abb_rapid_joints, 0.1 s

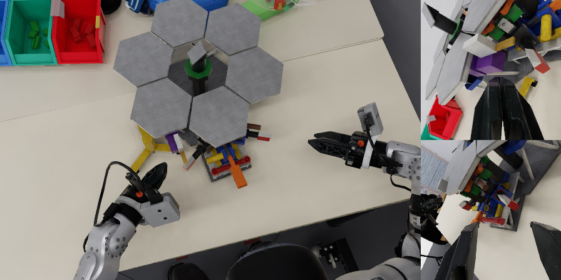R joints -16 -58 -21 6 79 73 37, 288 -188 145, 53 79 -30, 38 -54 -75, 47. L joints -9 71 -9 -30 -11 3 -22, 297 115 147, 70 -64 -31, -58 -27 -77, 0. Camera 83 70 929, 30 -7 -95, -22 -98 0
T_ROB_R: MoveAbsJ [-16.3,-58.4,-21.4,5.5,79.4,73.3,36.8], vmax, fine, tool0;
T_ROB_R: g_MoveTo 47.0;
T_ROB_L: MoveAbsJ [-8.9,71.1,-9.0,-30.1,-11.4,3.3,-22.0], vmax, fine, tool0;
T_ROB_L: g_MoveTo 0.0;

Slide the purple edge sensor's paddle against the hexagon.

T_ROB_R: MoveAbsJ [-10.5,-61.9,-29.1,-2.6,79.1,70.7,36.1], vmax, fine, tool0;
T_ROB_R: g_MoveTo 47.2;
T_ROB_L: MoveAbsJ [-17.6,72.9,-8.6,-33.6,-24.7,20.2,-26.6], vmax, fine, tool0;
